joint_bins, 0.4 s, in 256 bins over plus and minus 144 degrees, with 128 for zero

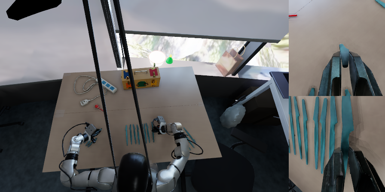R joints -62 -43 37 33 90 78 7, 301 -83 26, 7 61 -79, 23 -78 -58, 9. L joints 14 83 8 6 -53 10 -49, 257 290 62, 58 -47 -66, -63 -77 0, 10. Camera 42 -28 1021, 47 3 -88, 9 -100 1

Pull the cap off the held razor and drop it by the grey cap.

128 128 129 128 128 127 128 67 120 124 121 137 132 126 126 0
